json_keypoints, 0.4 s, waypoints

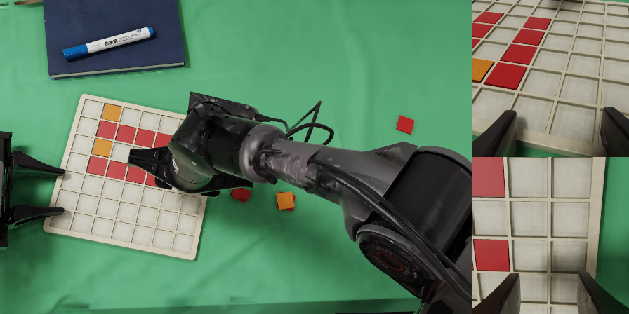R 235 -40 48, 7 5 -100, -19 -98 -6, 35. L 228 147 16, 3 -94 -34, -100 -4 2, 50. Camera 2 -6 865, 31 -12 -94, -4 -99 11
{"right": {"points": [226.7, -45.6, 167.7, 239.9, -12.8, 49.8, 229.5, -66.5, 46.4]}, "left": {"points": [224.1, 259.8, 57.2, 193.2, 145.8, 16.4, 263.1, 148.7, 15.3]}}

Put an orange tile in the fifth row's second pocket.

{"right": {"points": [186.1, -185.9, 164.0, 210.0, -157.5, 46.7, 215.0, -211.6, 47.2]}, "left": {"points": [224.4, 267.1, 42.5, 193.3, 158.1, -10.3, 263.6, 161.4, -11.8]}}
